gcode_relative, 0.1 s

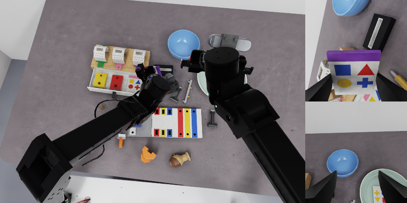R 455 -133 285, 87 -3 -50, -4 -100 -1, 56. L 460 42 99, 83 1 -56, -53 -33 -78, 55. Camera 144 5 763, 31 3 -95, 9 -100 0

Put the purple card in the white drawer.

T1 G91 G1 X0.0 Y0.0 Z0.0 A0.0 B0.0 C0.0 S56.3
T2 G91 G1 X-3.2 Y3.7 Z0.5 A3.0 B1.4 C-2.4 S13.8
